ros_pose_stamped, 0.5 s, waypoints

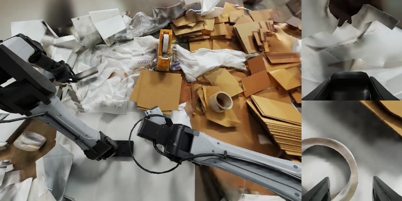R 99 -27 47, 29 13 -95, 49 -87 3, 46. L 361 451 34, 9 -11 -99, 87 49 3, 39. Camera 54 6 561, 32 1 -95, 2 -100 -1
right_pose: {position: {x: 0.0994, y: -0.0270, z: 0.0473}, orientation: {x: -0.954, y: -0.250, z: -0.160, w: 0.027}}
right_gripper: {position: 0.0464}
left_pose: {position: {x: 0.3612, y: 0.4510, z: 0.0340}, orientation: {x: 0.505, y: 0.860, z: -0.023, w: 0.067}}
left_gripper: {position: 0.0393}

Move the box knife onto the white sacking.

right_pose: {position: {x: 0.1041, y: -0.0265, z: 0.0303}, orientation: {x: -0.955, y: -0.250, z: -0.156, w: 0.021}}
right_gripper: {position: 0.0456}
left_pose: {position: {x: 0.3578, y: 0.4487, z: 0.0216}, orientation: {x: 0.507, y: 0.859, z: -0.028, w: 0.065}}
left_gripper: {position: 0.0000}
